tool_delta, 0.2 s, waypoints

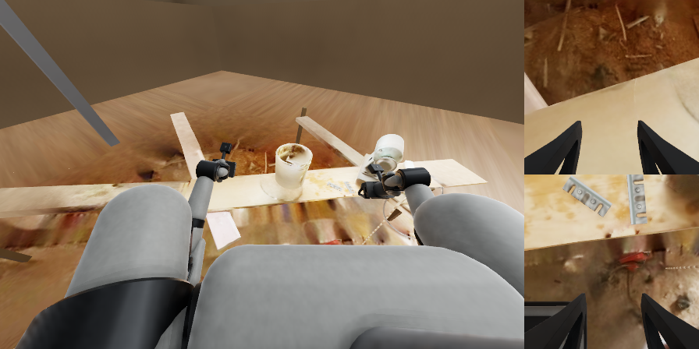R 476 544 405, 1 89 45, 100 0 -1, 46. L -157 493 521, 10 66 75, 98 7 -19, 46. Base. Camera 679, 0 72 69, 100 0 0

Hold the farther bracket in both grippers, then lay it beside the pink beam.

R500500500500500500501 L500500500500500500499 B509498503
